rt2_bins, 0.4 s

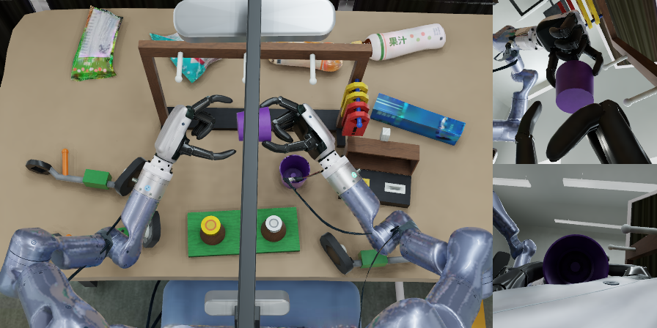R 420 -30 254, -15 84 51, 99 10 14, 63, tips -14 82 142, -25 130 153, -27 73 96, -43 81 86, -57 79 69. L 417 40 254, -7 -96 29, 87 8 49, 84, tips 28 67 142, 42 139 148, 37 72 86, 53 78 76, 67 77 62. Camera -72 0 1278, 38 0 -93, 1 -100 0

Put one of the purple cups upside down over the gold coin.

0 128 128 128 128 128 128 139 128 128 128 128 128 128 128 128 128 128 128 128 128 128 128 127 119 131 128 128 128 44 128 128 128 128 128 128 128 128 128 128 128 128 128 128 128
